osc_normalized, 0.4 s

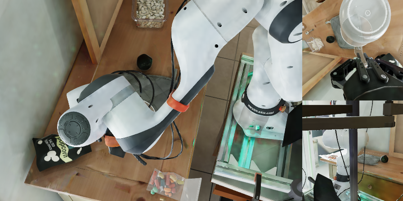R 440 266 154, 8 -52 -85, 12 85 -51, 16. Camera 172 698 1122, 14 -47 -87, -96 -29 0

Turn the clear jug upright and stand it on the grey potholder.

[-0.116, -0.255, 0.130, -0.319, -0.637, -0.375, 0.99]
